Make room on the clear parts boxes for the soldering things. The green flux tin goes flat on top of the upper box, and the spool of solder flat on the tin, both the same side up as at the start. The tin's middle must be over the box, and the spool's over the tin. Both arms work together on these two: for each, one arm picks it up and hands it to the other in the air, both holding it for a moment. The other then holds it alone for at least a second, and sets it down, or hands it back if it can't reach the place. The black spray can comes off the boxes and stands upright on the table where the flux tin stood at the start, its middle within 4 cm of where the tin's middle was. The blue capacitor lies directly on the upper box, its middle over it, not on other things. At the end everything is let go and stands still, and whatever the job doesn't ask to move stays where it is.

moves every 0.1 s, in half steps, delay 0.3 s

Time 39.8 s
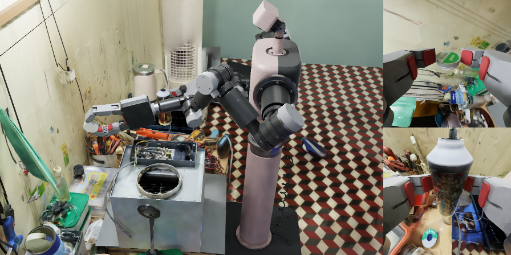C534 R458781720409542508509499600050e608759715 L396729596403520487515595528036e525665580

R499546496e499506549
R501548496e501504550
R506550499502498502490e503502548
R506548501e504500546
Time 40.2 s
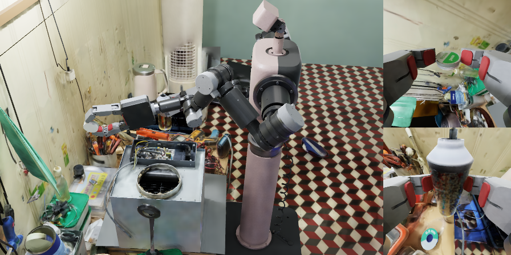C534 R458790719410542510510499599050e608760724 L396729596403520487515595528036e525665580

R508548501e499500538
R506538501502496500490e498498533
R506532503e500498526
R505518505e498498516
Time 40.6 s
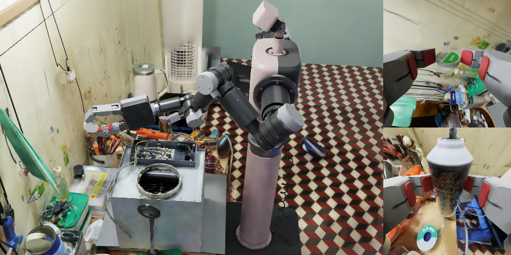C534 R459800718409541509509498600050e608761733 L396729596403520487515595528036e525665580

R500506502e499500506
hold
hold
hold
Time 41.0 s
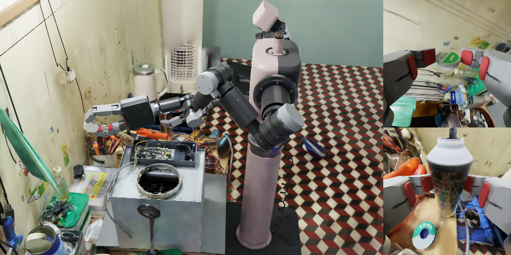C534 R460803719409540508508498600050e608761737 L396729596403520487515595528036e525665580

hold
R502500500500500500540
R502500500500500500540
R502498500500500500540
R504498499500500500526
R506498499500500500527
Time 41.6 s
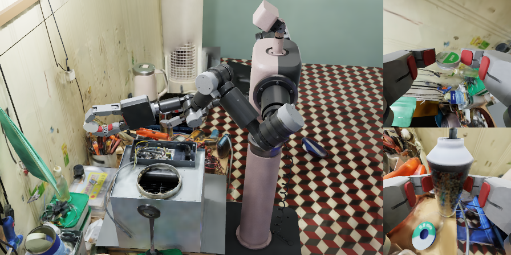C534 R460803719409540508508498600081e608761737 L396729596403520487515595528036e525665580

R506498499500500500508
R504498499
hold
hold
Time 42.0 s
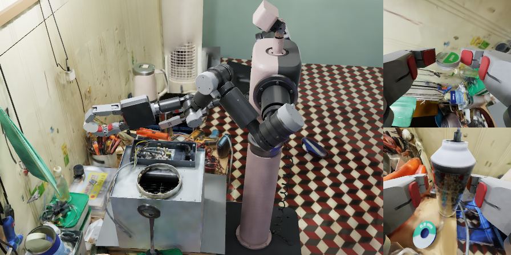C534 R461803719409540508508498600106e609760737 L396729596403520487515595528036e525665580

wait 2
R518494498e511498509
R558478494506498501500e537490531
R599462486508496503500e560478554
R623456483502498502500e568468565
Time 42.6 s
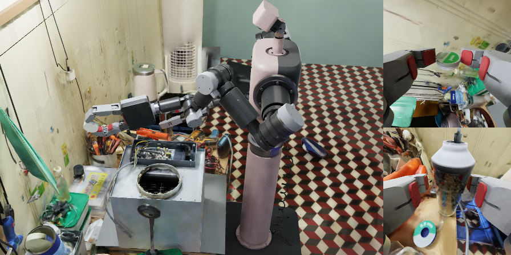C534 R463802719409540508508498600106e612759740 L396729596403520487515595528036e525665580

R615460488496500499500e559466559
R578474493494500497500e540474539
R532492498e516488516
R506500499
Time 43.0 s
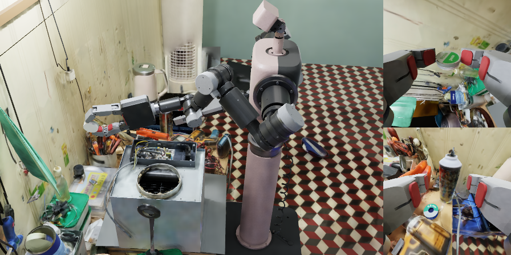C534 R486792717408539508507495600106e621755748 L396729596403520487515595528036e525665580

hold
hold
hold
L498514500504498497490e498506502
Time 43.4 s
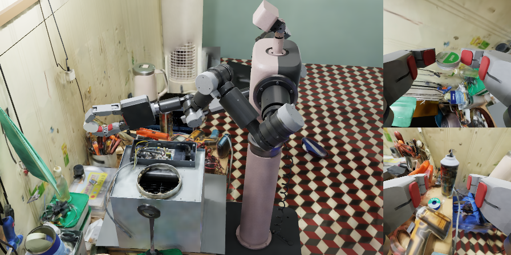C534 R490792716409540508507497600106e625753752 L396729596403520487515595528036e525666580

L494550499517494494490e493522505
L492596501537490487490e485542508
L493634509552486483490e483560510
L499658522560480480490e484578512
L511674539565478477490e488588514
L526676557572478478490e496588513
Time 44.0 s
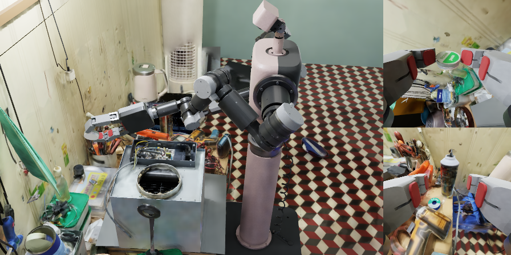C534 R490792716409540508507497600106e625753752 L395748597406532487520582553036e523674581

L536664570570480478490e501584510
L543644577563482477490e507576509
L545614577554484480490e513566506
L541582565540488484490e513550504
